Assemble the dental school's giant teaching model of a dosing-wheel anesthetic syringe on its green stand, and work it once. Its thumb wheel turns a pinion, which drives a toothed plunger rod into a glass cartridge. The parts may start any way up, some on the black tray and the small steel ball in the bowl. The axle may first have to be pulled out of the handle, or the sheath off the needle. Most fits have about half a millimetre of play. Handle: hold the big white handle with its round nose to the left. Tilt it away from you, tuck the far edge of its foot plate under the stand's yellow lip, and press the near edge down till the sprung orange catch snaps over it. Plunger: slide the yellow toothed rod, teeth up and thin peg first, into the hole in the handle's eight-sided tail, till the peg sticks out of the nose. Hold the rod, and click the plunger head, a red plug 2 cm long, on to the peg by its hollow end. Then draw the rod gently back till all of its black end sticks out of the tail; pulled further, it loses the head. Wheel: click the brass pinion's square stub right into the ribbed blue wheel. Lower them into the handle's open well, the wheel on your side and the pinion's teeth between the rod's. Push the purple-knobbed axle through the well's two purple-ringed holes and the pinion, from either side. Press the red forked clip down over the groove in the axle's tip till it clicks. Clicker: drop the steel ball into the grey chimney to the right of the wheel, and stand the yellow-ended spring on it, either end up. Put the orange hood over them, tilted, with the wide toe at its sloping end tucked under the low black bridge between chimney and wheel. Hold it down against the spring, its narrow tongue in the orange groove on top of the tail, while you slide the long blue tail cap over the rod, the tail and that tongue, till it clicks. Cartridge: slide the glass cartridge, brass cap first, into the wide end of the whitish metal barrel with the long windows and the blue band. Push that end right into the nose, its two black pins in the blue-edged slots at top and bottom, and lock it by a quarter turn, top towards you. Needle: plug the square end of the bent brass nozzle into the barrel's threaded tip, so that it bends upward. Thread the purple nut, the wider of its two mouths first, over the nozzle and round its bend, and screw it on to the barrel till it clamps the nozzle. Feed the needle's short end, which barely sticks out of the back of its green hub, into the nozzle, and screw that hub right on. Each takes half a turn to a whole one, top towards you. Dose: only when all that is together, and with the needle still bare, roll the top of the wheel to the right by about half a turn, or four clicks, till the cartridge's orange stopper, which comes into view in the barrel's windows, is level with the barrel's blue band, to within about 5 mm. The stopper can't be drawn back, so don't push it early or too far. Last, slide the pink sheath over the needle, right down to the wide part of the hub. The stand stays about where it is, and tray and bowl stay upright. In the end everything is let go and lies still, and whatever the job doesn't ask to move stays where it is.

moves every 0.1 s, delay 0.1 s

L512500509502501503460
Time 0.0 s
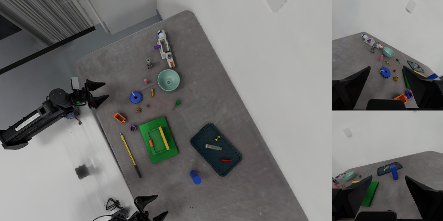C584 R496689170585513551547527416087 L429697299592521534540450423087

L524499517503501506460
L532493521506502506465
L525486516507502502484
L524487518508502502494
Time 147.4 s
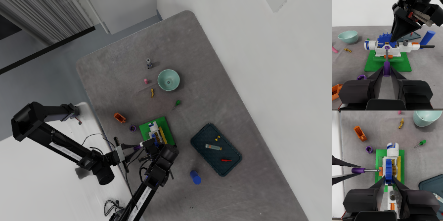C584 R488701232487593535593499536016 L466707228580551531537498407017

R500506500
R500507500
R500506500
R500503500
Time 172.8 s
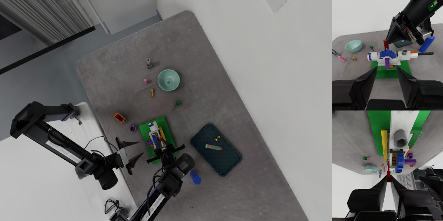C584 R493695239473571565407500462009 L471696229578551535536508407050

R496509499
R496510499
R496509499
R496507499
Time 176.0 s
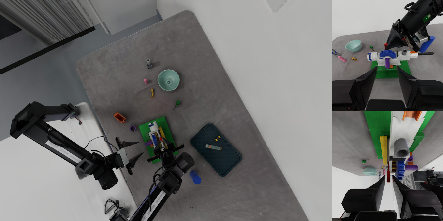C584 R493699239472571565408499462019 L471696229578551535536508407050

R497499499
R497499499
R497499499
R497499499
R497499499
R498499499
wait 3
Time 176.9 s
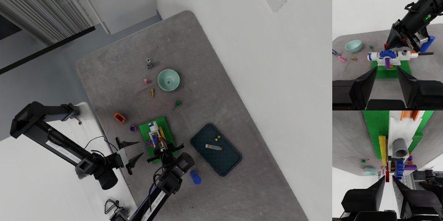C584 R492699239471571565408498461019 L471696229578551535536508407050

hold
R505493497501498497500 L506498514500501504477
R511486494502497495500 L511497528501501508477
R515482493502496494500 L513496536501501511487
R510489495501498496500 L507499521501502508500
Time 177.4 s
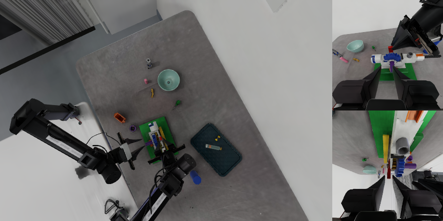C584 R494696238472571565409502459019 L474695237575555536537510408028

R509498497501496493500 L507498520500500508500
R511503498502494490500 L510497525499497510500
R516503498503494488500 L512497534500494512500
R518505498503494487516 L510500534499495513500
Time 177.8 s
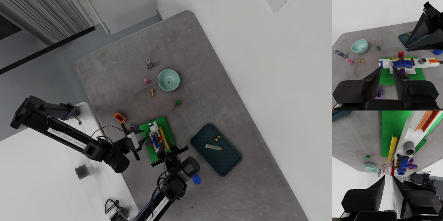C584 R498694236474571566412511454019 L478693247568562539540513409028

R518505499502494486516 L509501533498497513500
R518505500502494485510 L510499534498498512500
R513504500501497489500 L507500520499499508500
R514504500501497489500 L507502520498500508500
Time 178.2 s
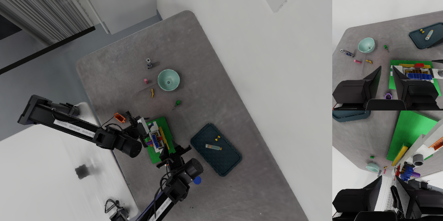C584 R503695236480572566419525448035 L482692261556571542544517412028

R515506499501497488500 L509504525496499509500
R518507499502496486500 L512503535495497510500
R514506499501497490500 L507503522497499508500
R513505499501496489500 L506508519496501508500
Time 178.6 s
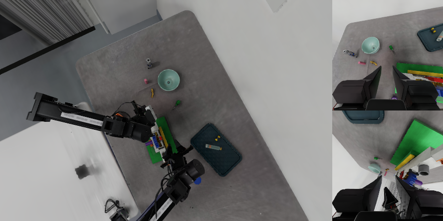C584 R507696236486573567425537445035 L486692272547578542547518413028

R514506499500495488500 L509512523495500508500
R517507499500494486500 L512515532494498509500
R513506499500496490500 L507511520495500506500
R514505500500496490500 L507512517494501506500
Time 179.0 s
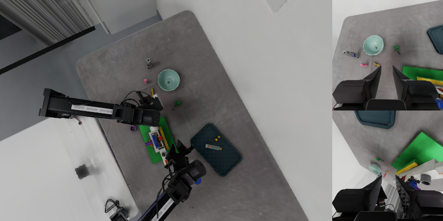C584 R511698235491574567434546440035 L489696282539584539548518414028

R515505500500495488500 L510515520493501506500
R517506499500494486500 L511520529493500507500
R514504500500496489500 L507515518495501506500
R514505500500496490500 L508514516494501504500
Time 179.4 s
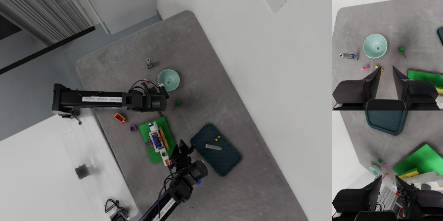C584 R515699235495574567445554437035 L493701292532589533548515414028

R515506499499495488500 L510516520492501504500
R518507499499493486500 L511520529491500505500
R514505499499495490500 L506515519494500505500
R513504500499495490500 L507514515494501504500
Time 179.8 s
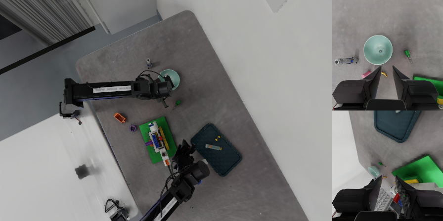C584 R518701235499575566456559433035 L496707301528592527549510414028

R516503500500495487500 L511516518492501503500
R519504500499494485500 L511521528490500503500
R515504500499496489500 L505516520493500503500
R514505499499495490500 L505520513494502503500
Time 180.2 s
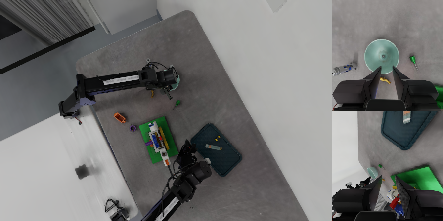C584 R522702234504575566469564430035 L500712311525595520551505414028

R516504500499494488500 L510526510494504502500
R519504500498493486500 L510533515493504502500
R522505500498492482500 L504522511495503501500
R525505500498490480500 L502508502497503500500
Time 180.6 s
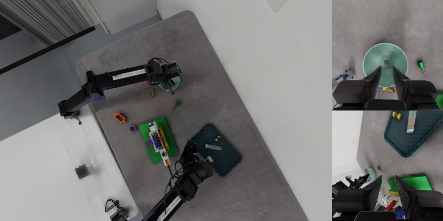C584 R527704234508575565483565426035 L502721316522596514549501413028

R527506499497490479500 L504500495498503499500
R526508498495489479500 L503500494
R526505499495489478500 L502501495
R527504500496489478500 L501502496
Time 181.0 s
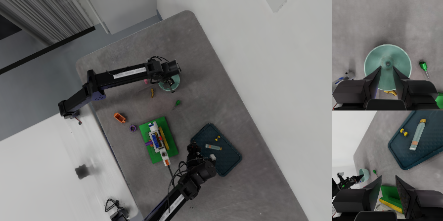C584 R534706233516576564508563423035 L503722317523596513548500412028

R527505500495489479500 L501502496
R527505499495489479500 L501503496
R527505499494489479500 L501503496
R527505499494489479500 L501503496
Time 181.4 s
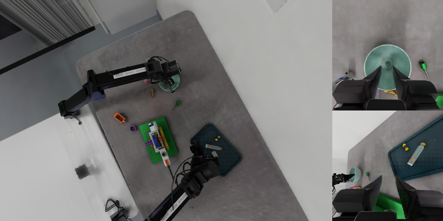C584 R542709233524575562533554422035 L503721317523596513548500412028

R527505499493489479500 L501502496
R527504500493489479500 L501502496
R527504500492490479500 L501503496
R527504499492490479500 L501503496
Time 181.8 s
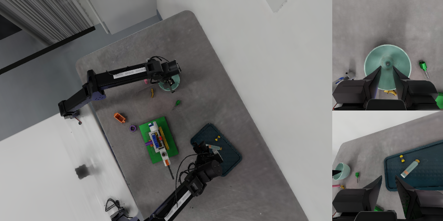C584 R550711232532574560555537425035 L503721317523596513548500412028

R527505499491490479500 L501503496
R527505499491490480500 L500503496
R526506500491490480500 L500503496
R524505500491490482500 L501503496
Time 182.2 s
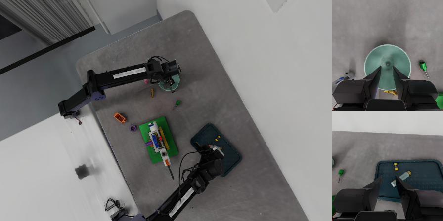C584 R558714231540572556571515431035 L503721317523596513548500412028

R518503501494493487500 L501503496
R514504502497496491500 L501503496
R512506503498497494500 L501503496
R512507503498498495500 L501503496
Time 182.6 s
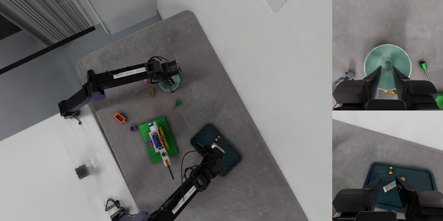C584 R562716232545571555578500437035 L503721317523596513548500412028

R511506502499498495500 L501503496
R510505502499499495500 L501502496
R510505503499499496500 L501503496
R510505503499499496500 L501502497
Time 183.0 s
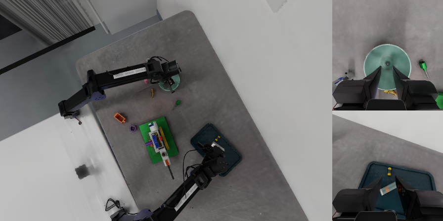C584 R565719232546571554579496439035 L503722317523596512548500412028

R508504502500499496500 L501502497
R507502501500500497500 L501502497
R506501501 L501502497
R504502500 L501502497
